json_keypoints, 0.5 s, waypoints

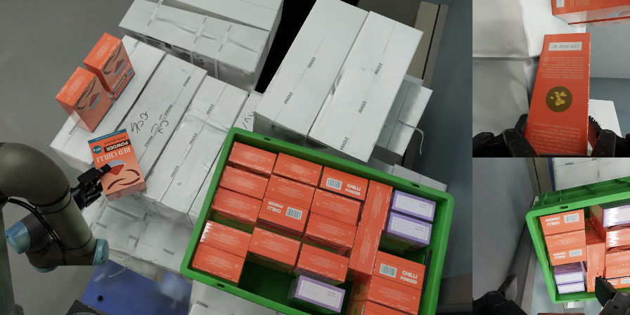R 373 -375 430, 47 -1 -88, 2 100 1, 88. L 425 509 36, 92 -19 -34, 34 -6 94, 68. Camera 244 -30 1271, 31 17 -93, 47 -88 0
{"right": {"points": [316.4, -374.5, 535.9, 371.7, -429.0, 429.8, 374.4, -321.5, 430.4]}, "left": {"points": [315.1, 531.4, 77.2, 440.4, 505.9, 77.3, 410.5, 511.6, -5.6]}}

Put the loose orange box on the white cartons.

{"right": {"points": [316.4, -374.5, 535.9, 371.7, -429.1, 429.9, 374.4, -321.5, 430.5]}, "left": {"points": [333.4, 537.2, 131.9, 453.0, 523.6, 109.1, 432.9, 510.4, 65.7]}}
